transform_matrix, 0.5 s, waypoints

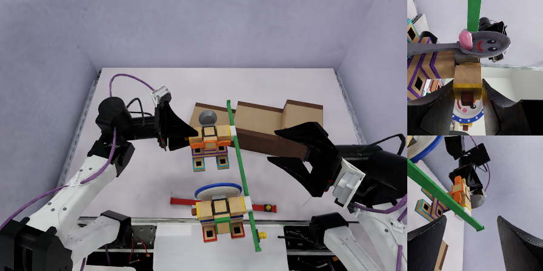R 125 -113 379, -6 99 10, 43 -6 90, 67. L 191 69 325, 9 -100 1, 3 2 100, 31. Camera -110 32 836, 51 2 -86, 1 -100 -2
right matrix: -0.902 0.428 -0.063 0.125 -0.099 -0.062 0.993 -0.113 0.421 0.902 0.098 0.379; gripper: 0.067
left matrix: 0.995 0.029 0.094 0.191 0.094 0.015 -0.995 0.069 -0.031 0.999 0.013 0.325; gripper: 0.031

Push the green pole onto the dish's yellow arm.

right matrix: -0.974 0.215 -0.072 0.118 -0.077 -0.016 0.997 -0.112 0.213 0.977 0.032 0.340
left matrix: 0.995 0.029 0.094 0.191 0.094 0.016 -0.995 0.069 -0.030 0.999 0.013 0.325; gripper: 0.000
